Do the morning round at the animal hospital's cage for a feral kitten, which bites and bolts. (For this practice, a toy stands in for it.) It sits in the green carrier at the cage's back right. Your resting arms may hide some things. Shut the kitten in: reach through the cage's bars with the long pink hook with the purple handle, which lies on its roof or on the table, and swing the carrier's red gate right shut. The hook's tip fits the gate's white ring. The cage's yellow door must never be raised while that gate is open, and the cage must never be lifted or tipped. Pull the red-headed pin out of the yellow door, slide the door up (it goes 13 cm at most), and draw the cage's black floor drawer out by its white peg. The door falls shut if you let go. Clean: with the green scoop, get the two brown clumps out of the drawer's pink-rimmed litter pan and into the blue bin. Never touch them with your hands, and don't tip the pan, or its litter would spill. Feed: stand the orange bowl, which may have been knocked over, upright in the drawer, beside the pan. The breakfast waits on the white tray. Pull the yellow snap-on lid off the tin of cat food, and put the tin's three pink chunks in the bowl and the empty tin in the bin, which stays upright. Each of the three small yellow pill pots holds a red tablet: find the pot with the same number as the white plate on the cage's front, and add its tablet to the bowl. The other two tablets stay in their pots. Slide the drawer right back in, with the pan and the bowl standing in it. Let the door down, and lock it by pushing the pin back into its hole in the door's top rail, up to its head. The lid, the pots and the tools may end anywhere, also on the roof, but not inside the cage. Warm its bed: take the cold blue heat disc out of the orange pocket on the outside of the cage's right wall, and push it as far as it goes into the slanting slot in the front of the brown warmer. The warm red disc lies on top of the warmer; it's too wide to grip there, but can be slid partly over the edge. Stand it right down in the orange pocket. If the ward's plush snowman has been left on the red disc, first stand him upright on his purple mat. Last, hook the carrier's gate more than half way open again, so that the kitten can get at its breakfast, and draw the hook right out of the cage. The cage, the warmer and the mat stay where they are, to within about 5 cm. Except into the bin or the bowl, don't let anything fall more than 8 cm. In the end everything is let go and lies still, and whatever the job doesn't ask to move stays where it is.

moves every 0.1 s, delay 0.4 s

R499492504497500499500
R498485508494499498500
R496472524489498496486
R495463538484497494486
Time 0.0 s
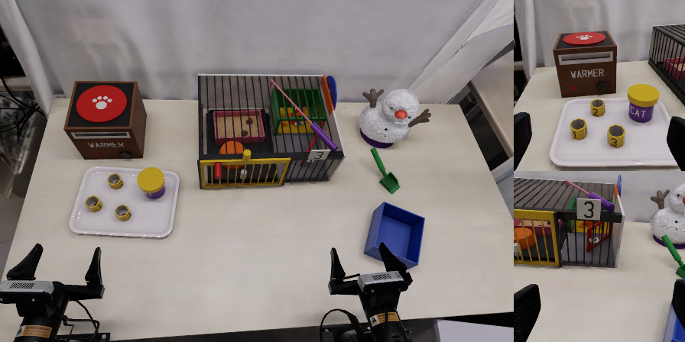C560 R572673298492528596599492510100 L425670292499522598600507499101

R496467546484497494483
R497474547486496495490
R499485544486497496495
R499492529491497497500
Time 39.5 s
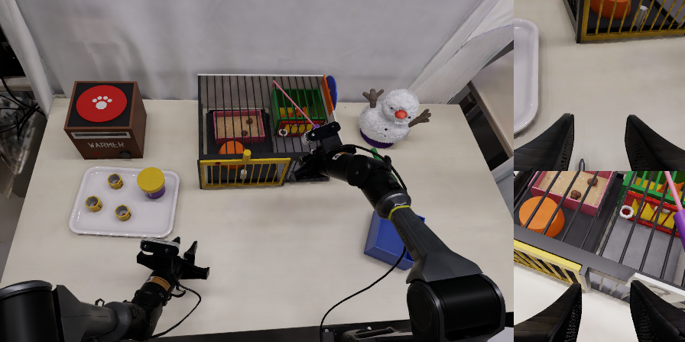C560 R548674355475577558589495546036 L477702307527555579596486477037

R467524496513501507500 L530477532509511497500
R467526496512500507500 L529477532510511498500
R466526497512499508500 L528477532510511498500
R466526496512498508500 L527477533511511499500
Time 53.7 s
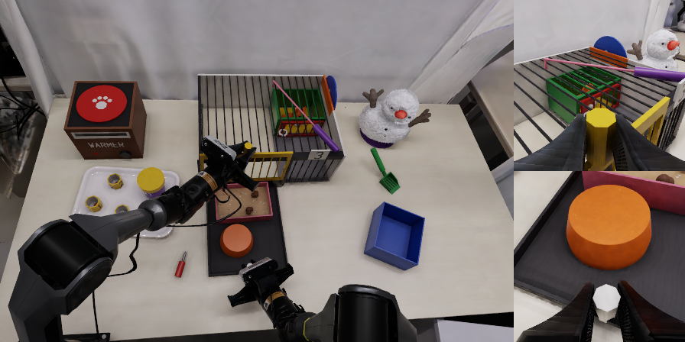C560 R515714297465565567589501546017 L512671358563516576577500436018

L500509500
L500508500
R499500500500500500520 L500507500499500501525
R499500500500500500520 L500507500499500501525
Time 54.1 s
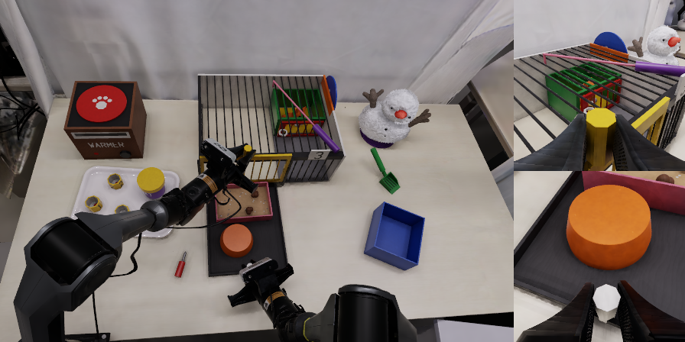C560 R515714297465565567589501546017 L512674358563516576577500436018

R499500500500500500514 L500508499499500502517
R500503498 L500511499498500503500
R500504497 L500510499498500503500
R500503497 L500509499498500503500
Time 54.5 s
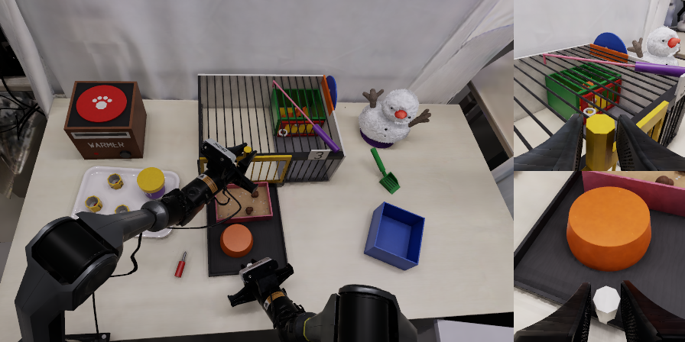C560 R515713297465565568589501546022 L513674358564516576577499436024

R500503498 L500506499
R500503498 L500503500
R500503499
R500502499
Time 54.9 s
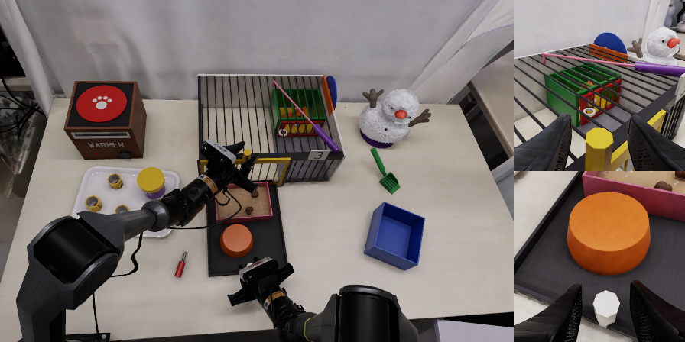C560 R515712297464564568589500546036 L513674358564516576577499436041

hold
hold
hold
R503490494 L492491493
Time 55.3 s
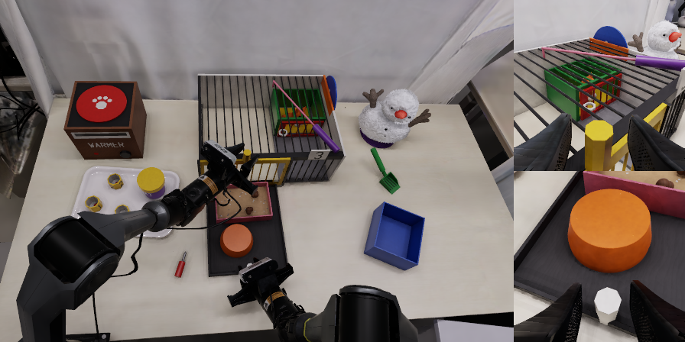C560 R515713297465564568589500546036 L513676357563518575577499436041

R506479488 L483483485501499499500
R509471484 L477476478
R513469482 L475472476
R514478499496499500500 L475478471497499502508
R514485516492498503500 L473487467493498504508
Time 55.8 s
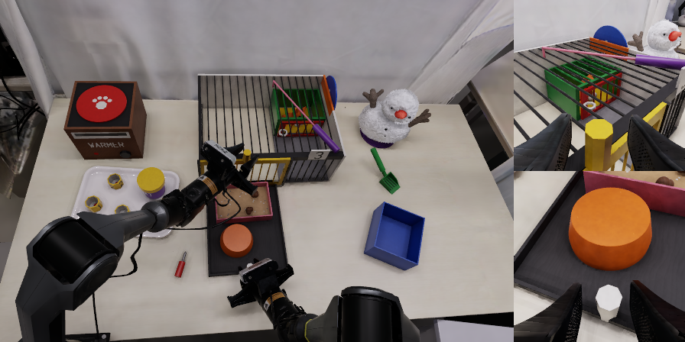C560 R515712296464565568589501546036 L512675356563518575577500436041

R512491526491497505500 L473495465490498506500
R518492527492497503500 L474498464490498506507
R526493526494498501500 L475498463490499506507
R532493527495500499500 L475497463491499505500
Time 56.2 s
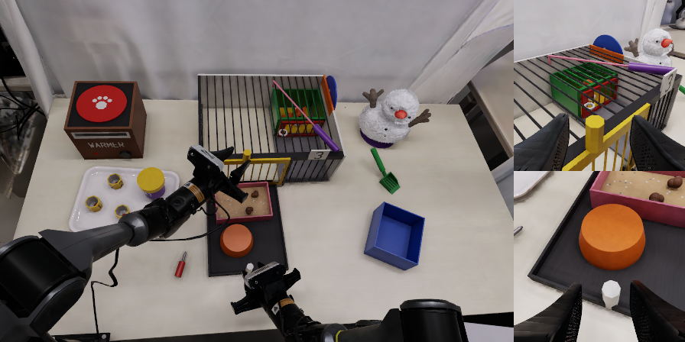C560 R517702293463565566589505545036 L505667348563519576577500436047

R523495517497499498500 L482498475494500504500
R525495515497500496500 L483498474495500503507
R528493519498502495500 L481498470495500503507
R535491524499503494500 L478497464495501504500
